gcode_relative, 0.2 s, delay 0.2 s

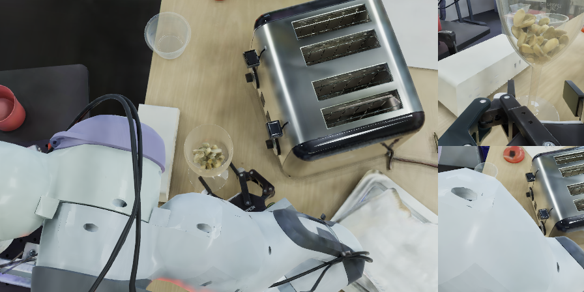R 432 47 66, -44 86 -26, 89 45 -3, 56. Camera 415 -174 1153, 2 24 -97, 100 -10 0

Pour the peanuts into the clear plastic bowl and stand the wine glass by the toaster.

G91 G1 X-2.2 Y4.9 Z-1.8 A0.0 B0.0 C0.0 S40.1
